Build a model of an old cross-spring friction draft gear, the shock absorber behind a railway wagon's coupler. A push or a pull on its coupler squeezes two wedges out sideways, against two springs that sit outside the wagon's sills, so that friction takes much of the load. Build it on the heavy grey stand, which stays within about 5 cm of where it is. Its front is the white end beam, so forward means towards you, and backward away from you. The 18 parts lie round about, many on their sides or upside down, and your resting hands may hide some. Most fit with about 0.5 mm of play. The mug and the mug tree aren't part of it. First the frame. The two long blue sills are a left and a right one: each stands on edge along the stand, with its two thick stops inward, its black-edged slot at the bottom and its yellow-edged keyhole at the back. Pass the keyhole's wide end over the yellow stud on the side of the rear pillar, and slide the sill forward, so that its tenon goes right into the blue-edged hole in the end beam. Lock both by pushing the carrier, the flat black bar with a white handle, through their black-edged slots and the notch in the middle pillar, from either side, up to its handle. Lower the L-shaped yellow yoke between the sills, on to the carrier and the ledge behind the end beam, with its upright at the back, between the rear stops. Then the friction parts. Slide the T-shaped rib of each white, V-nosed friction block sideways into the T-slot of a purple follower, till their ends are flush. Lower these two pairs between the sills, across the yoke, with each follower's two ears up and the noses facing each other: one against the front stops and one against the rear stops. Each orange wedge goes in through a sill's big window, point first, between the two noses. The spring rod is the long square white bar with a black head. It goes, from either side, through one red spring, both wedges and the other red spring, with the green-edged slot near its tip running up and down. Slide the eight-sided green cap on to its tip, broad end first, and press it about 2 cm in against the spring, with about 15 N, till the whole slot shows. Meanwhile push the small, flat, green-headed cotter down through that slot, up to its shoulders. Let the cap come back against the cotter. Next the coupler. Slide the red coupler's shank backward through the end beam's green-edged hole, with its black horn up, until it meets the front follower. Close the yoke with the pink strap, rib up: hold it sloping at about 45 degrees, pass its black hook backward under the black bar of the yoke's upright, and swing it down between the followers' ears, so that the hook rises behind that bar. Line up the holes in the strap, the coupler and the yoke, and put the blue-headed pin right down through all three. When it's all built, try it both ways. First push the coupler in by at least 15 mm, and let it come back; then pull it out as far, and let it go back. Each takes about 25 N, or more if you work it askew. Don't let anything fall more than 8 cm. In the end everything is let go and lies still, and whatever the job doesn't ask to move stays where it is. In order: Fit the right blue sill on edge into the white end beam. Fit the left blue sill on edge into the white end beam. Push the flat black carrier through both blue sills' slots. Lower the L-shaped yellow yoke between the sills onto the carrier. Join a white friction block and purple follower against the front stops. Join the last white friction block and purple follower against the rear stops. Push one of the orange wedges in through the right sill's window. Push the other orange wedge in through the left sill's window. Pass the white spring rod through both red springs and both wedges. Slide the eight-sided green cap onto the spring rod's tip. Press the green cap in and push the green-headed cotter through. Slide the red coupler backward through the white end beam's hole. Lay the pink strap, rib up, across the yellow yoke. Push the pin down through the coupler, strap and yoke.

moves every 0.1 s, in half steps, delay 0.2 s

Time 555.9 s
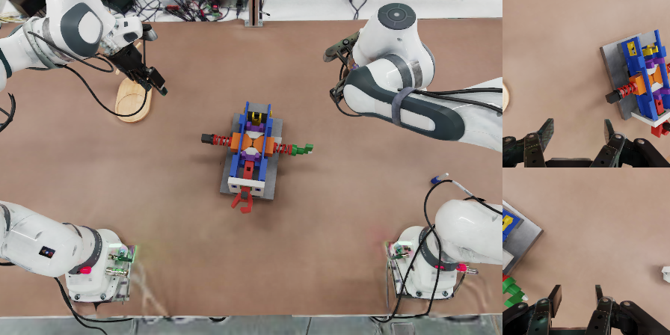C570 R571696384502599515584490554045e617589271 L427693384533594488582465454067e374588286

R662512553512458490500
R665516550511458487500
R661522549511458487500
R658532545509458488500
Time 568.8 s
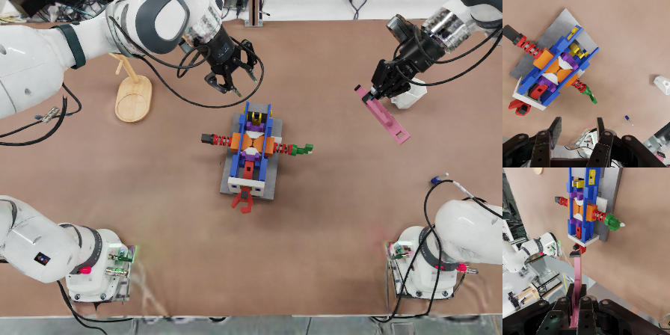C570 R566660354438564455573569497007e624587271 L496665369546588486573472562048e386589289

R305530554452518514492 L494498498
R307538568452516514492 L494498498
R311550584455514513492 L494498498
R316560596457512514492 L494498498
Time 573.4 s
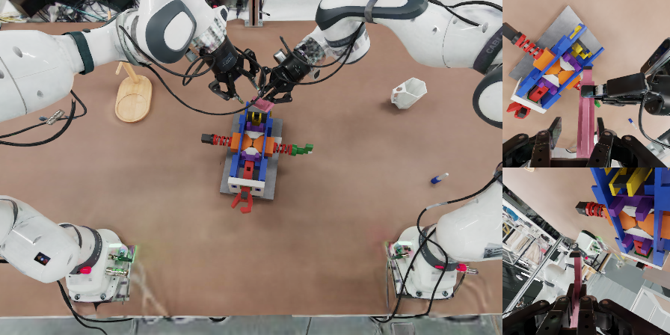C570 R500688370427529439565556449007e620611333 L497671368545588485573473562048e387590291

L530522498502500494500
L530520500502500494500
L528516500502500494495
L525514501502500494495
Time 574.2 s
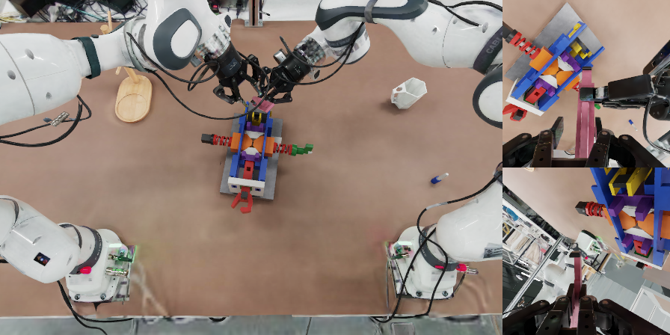C570 R500688370427529438565556449007e620611333 L499675367545588485573473563041e388590292

L523506502502500494489
L519506501501500496494
L513506500501500498469
L506502502501500498473
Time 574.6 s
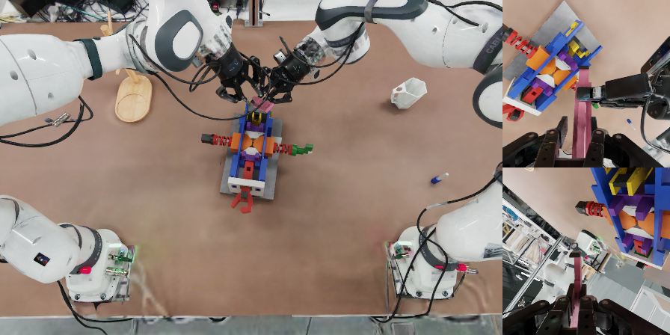C570 R500688370427529438565556449007e620611333 L501675367547587485573472563029e389590292

L501498503501500498475
L497496503500500500488
L497496501500500500490
L497496501500500500490
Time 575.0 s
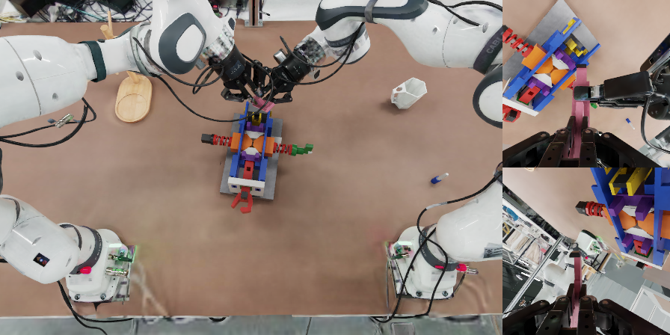C570 R500688370427529438565556449007e620611333 L502676367547587486572471563010e389591293

L497496501500500500490
L497496501
L497496501
L497496501
L497496501
L497496501
L497496501
L497496501
L497496501
L497496501
L497496501
L497496501
L497496501
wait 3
R502504501
R502504501
R502504501
R502504501
R502504501
R502504501
R502502501500500500516
R503500499500500500516
R514496509500500500516
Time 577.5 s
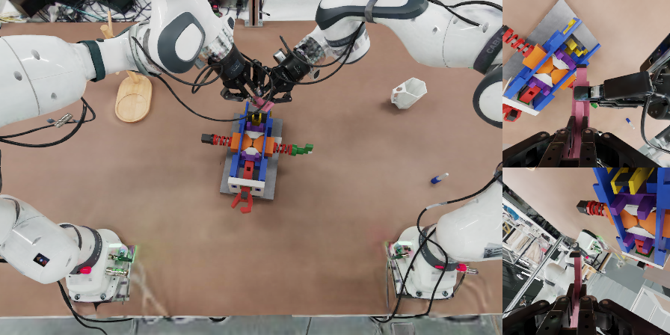C570 R500687370426528438565557449007e620611333 L502676367547587486572471563010e389591293

R525490520500500500506 L501504496
R544482537 L503508491
R560476552 L502510490
R588474568515500495500 L501510492
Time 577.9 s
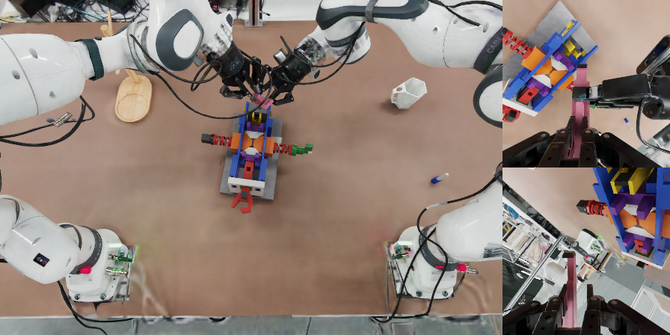C570 R501687371426527438564557449023e621611333 L502675368548587486572470563010e389591293

R608472578531496492500 L501508492
R624484563554492486540 L501520485500508504490
R635492543571488481540 L499530480504516508490
R633500521581482476540 L496540475507528515490
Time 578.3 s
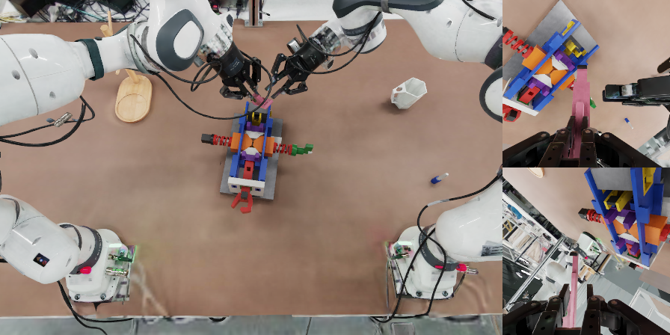C570 R513685380426531440564561453024e625610333 L502675368548587486572471563010e389591293

R633508504584480473533 L494548476511536521490
R630516501588478470521 L494556475513550528490
R630520501586476470509 L498558476514562531490
R635520503583472466500 L502560477513574535490
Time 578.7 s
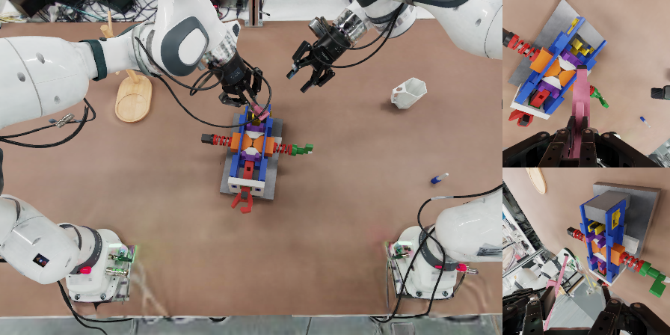C570 R531686385434555449571569484065e628602323 L500680363540590482582474551010e390591293

R639520504581470466500 L505564481510580536491
R633516508571472469500 L509566493505578532490
R627512508562474470500 L513568505502572529490
R612508509549480476500 L514566526501554522491
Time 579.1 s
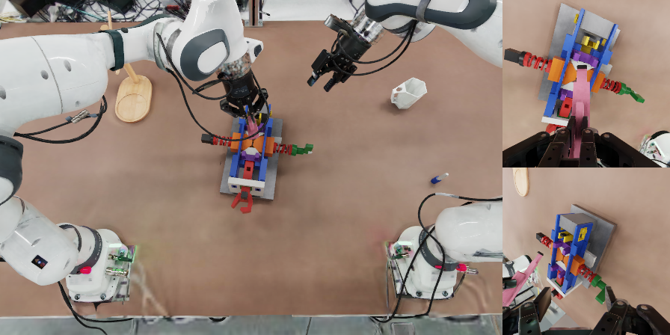C570 R548690386450580466578558522070e628593307 L497688356516596477598488517010e396594298

R597504510540484478500 L515564542498540516490
R579498512530490483500 L514554548500522511490
R565496513524494486500 L513546547502512507491
R546490513519498490500 L510528538503506503490
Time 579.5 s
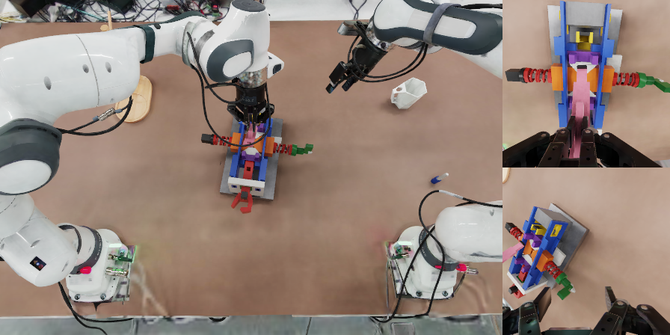C570 R563694386462590479579543544070e627589295 L498698356500596474599498490010e404600306

R531488514514500492500 L507512528503504503490
R521484512511502493500 L502502524505504504490
R517484513510504495500 L501498522505504504491
R514482514510504495500 L499498521505504504490
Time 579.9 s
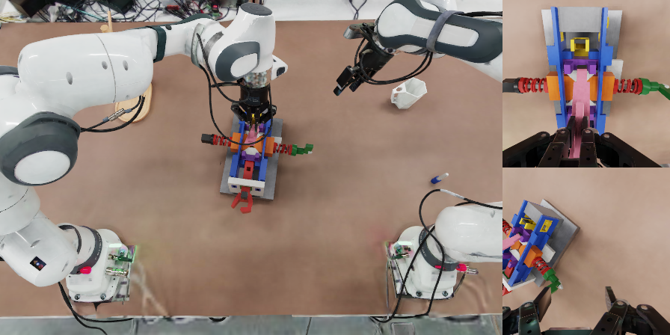C570 R568695386465592482579539548070e627588292 L499703358498596473599499487010e407604310

R514482514510504495500 L499500519
R514484509508502496500 L503502516
R509488503506502496500 L505504510
R504494500 L505504504
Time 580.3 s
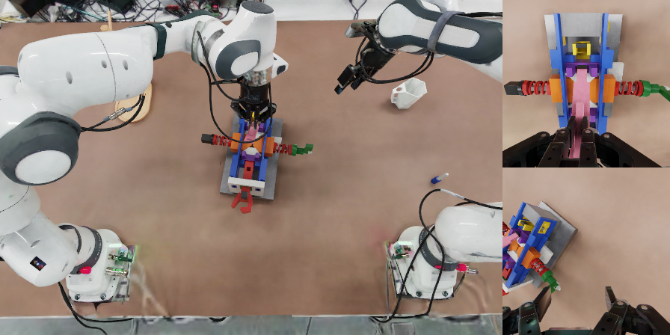C570 R569694387466593485579537549070e627588291 L499702360496597474599500486010e407604310

L504502500
R496504499
R494504500 L501498496
R493504502 L499498497
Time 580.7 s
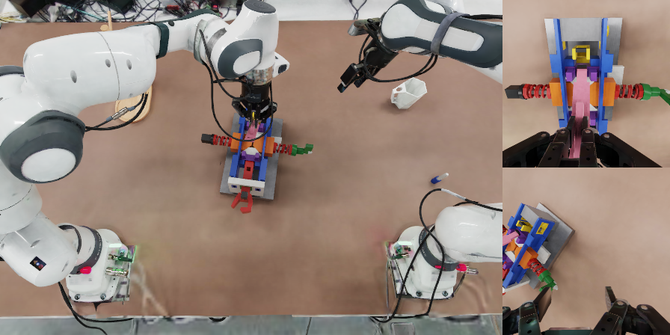C570 R570692387468594487580534549070e627588288 L499703361496597475599501485010e408605311

R493502502
R494502504
R496502505
R498502506
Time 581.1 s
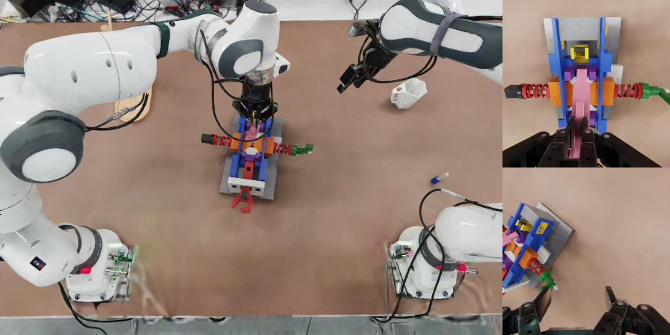C570 R570693387468594487580534549070e627588288 L500703361496597475599500485010e408606311

R498502506
R498502506
R496502505
R497500503
R497498503
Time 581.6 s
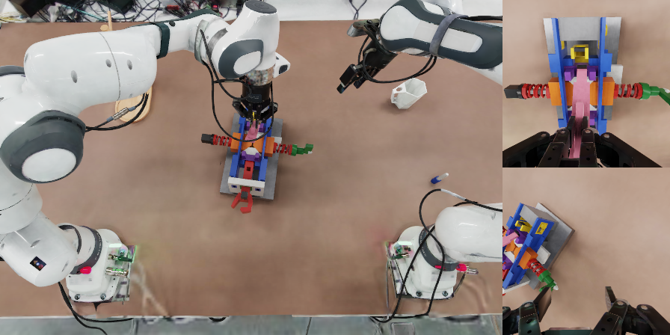C570 R570693387468594487580534549070e627588288 L500703361496597475599500485010e408606311

R497496503
R499496502
hold
hold
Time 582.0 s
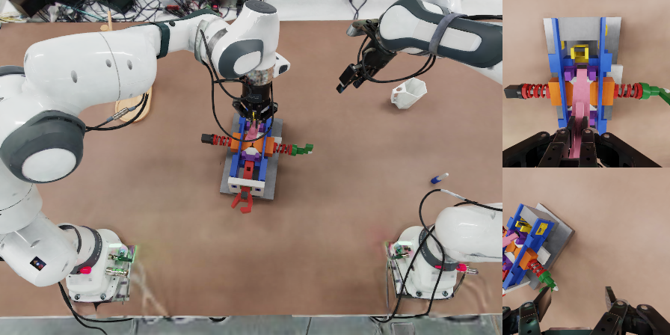C570 R570693388468594487580534549070e627588289 L500703361496597475599500485010e408606311

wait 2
L497500501503498499490
L496504505
L497508509504498500490
L498512516505498498490
L501516520505498498490
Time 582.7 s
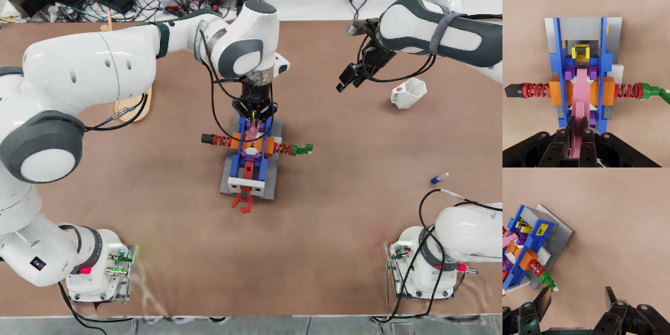C570 R570693388468594487580534549070e627588289 L499702361495597475599501486010e408605311

L502518522
L505518521
L508520520
L509518516
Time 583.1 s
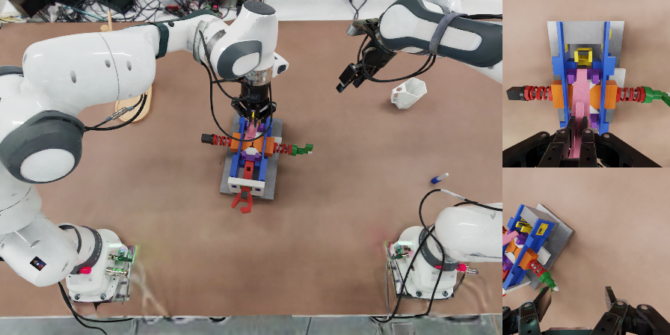C570 R570693388468594487580534549070e627588289 L499703362495597476599501486010e408605311

L510518514
L510516512
L510516512
L510514512
L509514510
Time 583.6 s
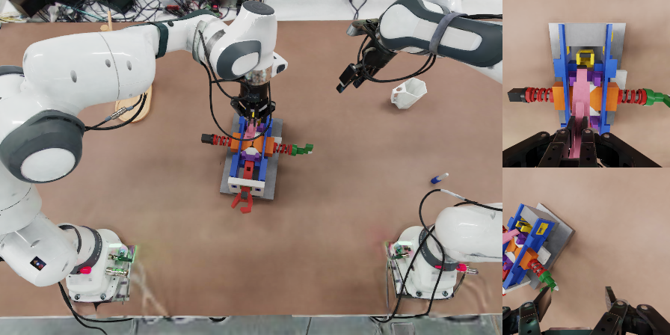C570 R570693387468594487580535549070e627588289 L498704363495597477599501487010e408605311

L507510509
L506504507
L504498506
L505494504
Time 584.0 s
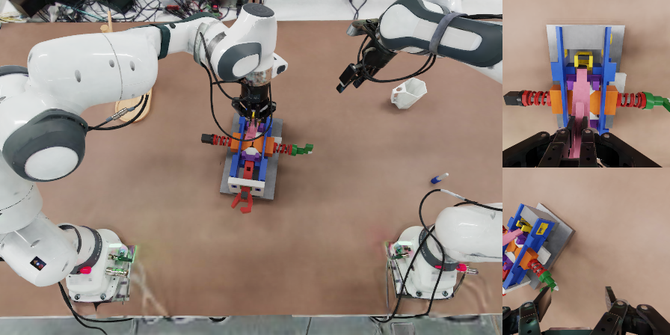C570 R570693387468594487580535549070e627588289 L499706364496597477599501487010e409606312

L503494503
L503494503
hold
hold
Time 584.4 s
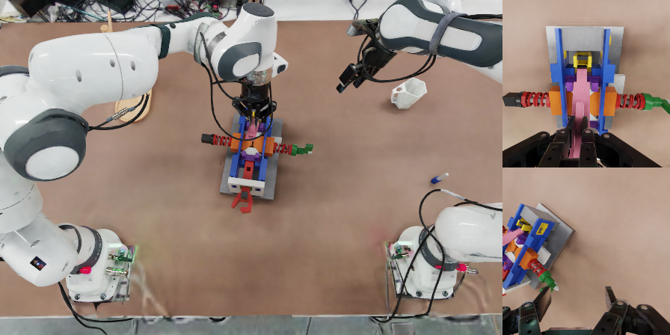C570 R570693387468594487580535549070e627588289 L500706365497597477599500487010e409606312

hold
L497502497
L497502497
hold
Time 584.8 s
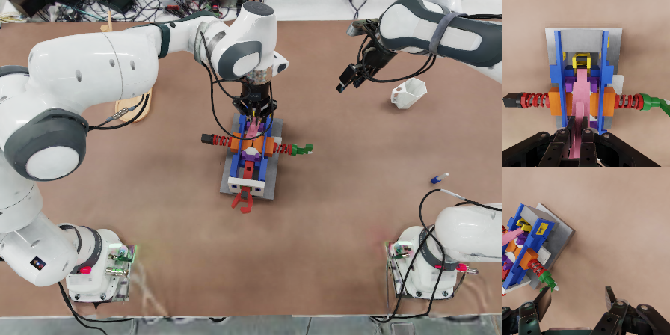C570 R570693387468594487580535549070e627588289 L500706365497597478599500487010e409606312

hold
hold
hold
hold
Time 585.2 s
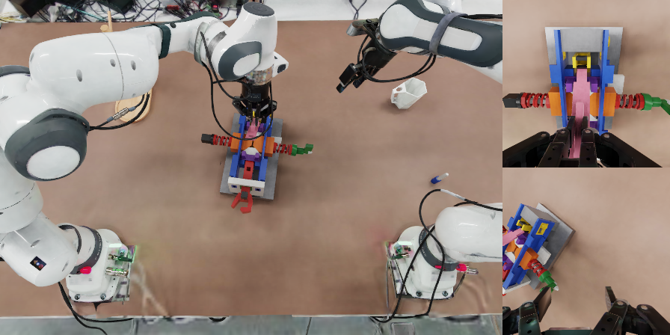C570 R570693387468594487580535549070e627588289 L500706365497597477599500486010e409607313

hold
L502500501
L501502503
L502502505
L502504507
L501506509
L501506509
L501508509
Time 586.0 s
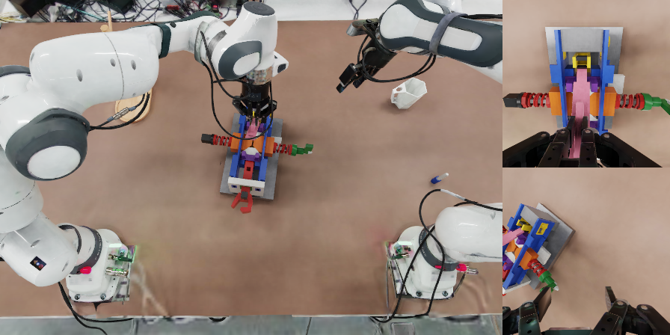C570 R570693387468594487580535549070e627588289 L500706365497597477599500486010e409607313

L501508509
L501508509
L501508509
L501508509
